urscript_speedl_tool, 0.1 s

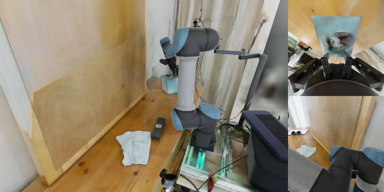R 261 554 1378, 38 92 6, -37 9 92, 55. Camera 704, 0 49 87, 100 0 0

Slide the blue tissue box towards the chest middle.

speedl(in_tool([0.002, 0.002, 0.009, 0.00, 0.00, 0.00]), a=5)
rq_move(90)
